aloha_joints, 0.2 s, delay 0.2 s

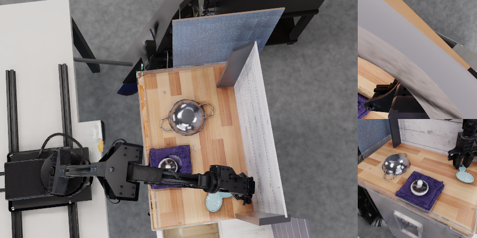R joints -11 36 -6 1 58 -51, 396 -81 13, 1 -1 -100, 63 -77 1, 28. Camera 259 -97 1049, 3 20 -98, 99 -11 0
[-0.196, 0.623, -0.097, 0.010, 1.020, -0.889, 0.50]

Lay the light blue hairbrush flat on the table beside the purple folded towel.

[-0.209, 0.622, -0.108, 0.013, 1.026, -0.905, 0.82]
